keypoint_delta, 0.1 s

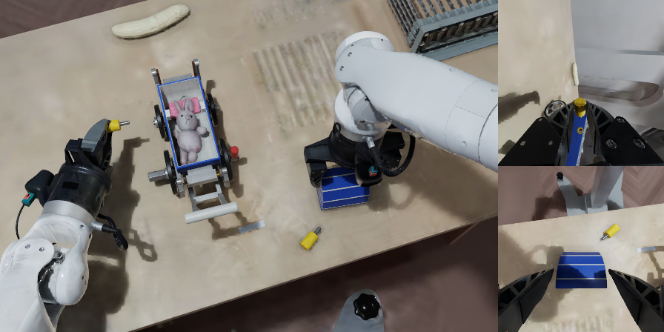R 155 930 346, 2 99 -17, -99 -1 -17, 88. L -222 891 404, 19 23 95, -5 -97 25, 17. Camera 1003, 0 93 36, 100 0 0

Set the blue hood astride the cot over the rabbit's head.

R500520496505499499496500498 L500500500501514497500486504
